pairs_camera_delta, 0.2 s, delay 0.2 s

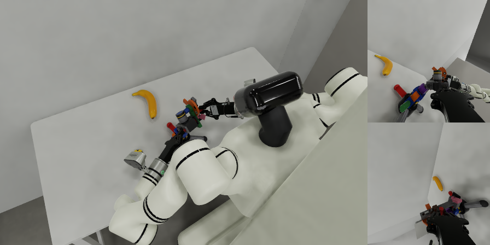R 73 -51 1043, -90 2 43, 29 77 57, 14. L -10 40 984, 50 -75 43, 58 -7 -81, 0. Camera 1035, 0 -56 -83

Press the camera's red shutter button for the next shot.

R: position x=+5 y=+9 z=-5 rotation rx=+0.0 ry=+4.3 rz=+6.2 grip=-14 | L: position x=-12 y=-2 z=+0 rotation rx=-0.3 ry=+1.4 rz=+1.4
